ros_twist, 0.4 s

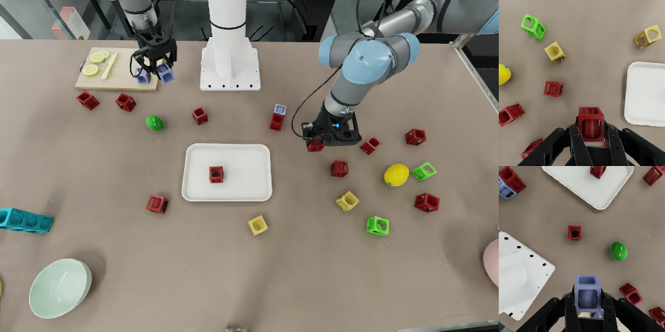R 182 -234 145, 0 -1 -100, 56 -83 1, 46. L 466 272 125, 0 0 -100, 3 -100 0, 45. Camera 804 10 700, -41 7 -91, 5 100 5

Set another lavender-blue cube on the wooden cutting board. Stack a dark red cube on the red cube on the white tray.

right_twist: {linear: {x: -0.142, y: -0.237, z: -0.043}, angular: {x: -0.01, y: 0.00, z: 1.01}}
right_gripper: {position: 0.005}
left_twist: {linear: {x: 0.000, y: 0.000, z: 0.000}, angular: {x: 0.00, y: 0.00, z: 0.00}}
left_gripper: {position: 0.005}
